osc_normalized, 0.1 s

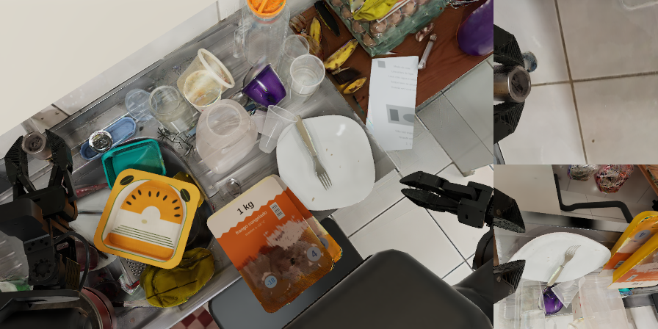R 122 -323 80, 73 42 -53, 57 4 82, 36. L 581 232 264, 94 -26 -22, -28 -96 -9, 40. Camera 217 30 970, 15 -11 -98, -57 -82 0

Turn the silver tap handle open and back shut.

[-0.010, 0.013, -0.007, -0.026, -0.013, 0.017, 0.26, 0.002, -0.005, 0.000, -0.003, 0.007, -0.065, 0.25]
